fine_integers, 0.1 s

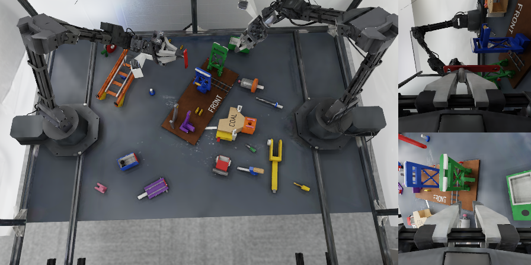R 273 -162 109, -21 64 -74, 75 -38 -54, 20. L 226 50 164, -30 -95 -2, 2 1 -100, 10. Camera -319 -13 968, 30 1 -95, -2 -100 -1
27345,-16171,10909,-21434,-11116,-1483,1955,22593,4998,16420,-3439,-20816,20457,1040

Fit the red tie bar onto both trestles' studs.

27370,-16159,10937,-21437,-11112,-1496,1904,22299,5192,13784,-3232,-20673,20595,0
